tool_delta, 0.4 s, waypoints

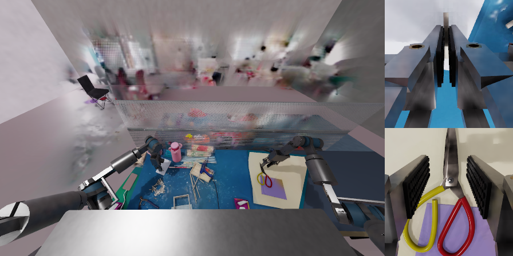R 584 785 447, 2 99 15, 99 0 -13, 35. L -257 838 438, 0 100 0, -2 0 -100, 3. Base. Camera 866, 0 66 75, 100 0 0

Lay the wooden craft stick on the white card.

R500500500500500500501 L500500504500500500497 B500500500
